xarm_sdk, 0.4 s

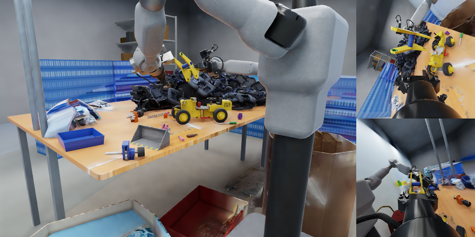R 490 -11 275, -18 98 -6, 93 15 -34, 55. L 574 46 200, 42 -81 -40, -61 7 -79, 34. Camera -249 853 295, 67 -71 -23, -73 -68 0
right.set_servo_cartesian([489.9, -11.0, 274.6, -100.1, -69.7, 20.2])
right.set_gripper_position(533)
left.set_servo_cartesian([574.3, 45.7, 199.9, -117.0, -27.9, -139.2])
left.set_gripper_position(325)

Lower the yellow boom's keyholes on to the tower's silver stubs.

right.set_servo_cartesian([468.1, -12.7, 279.3, -129.0, -67.5, 51.7])
right.set_gripper_position(140)
left.set_servo_cartesian([616.5, 33.1, 173.3, -128.1, -25.3, -134.8])
left.set_gripper_position(331)
